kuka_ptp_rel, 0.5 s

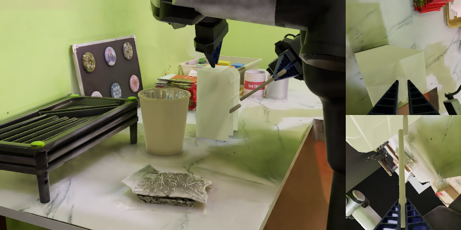R joints 58 -76 -37 -135 -154 51 -68, 195 -180 178, 32 86 -40, -60 -14 -78, 8. L joints -103 31 -63 -90 91 68 7, 364 -171 203, 18 -50 -85, -8 -87 49, 15. Camera -77 886 383, 45 -85 -28, -88 -47 1

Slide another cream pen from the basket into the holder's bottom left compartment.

R: PTP_REL {A1 -7.43, A2 -4.80, A3 8.84, A4 3.62, A5 -1.40, A6 -3.39, A7 -2.55}
R: GRIP(0.0)
L: PTP_REL {A1 -0.07, A2 -0.07, A3 0.06, A4 0.19, A5 0.10, A6 0.11, A7 0.12}
L: GRIP(14.2)
